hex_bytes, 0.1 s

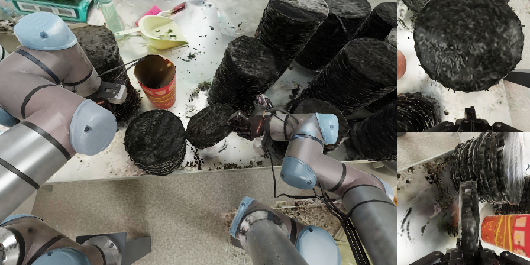R 126 602 323, -67 64 36, -57 -76 30, 19. L -248 530 291, 0 100 0, -14 0 -99, 0. Camera 749, 4 90 44, 100 -4 0

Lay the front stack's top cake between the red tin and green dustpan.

7FE7D1826800800800FFF80080083D800800800FF6
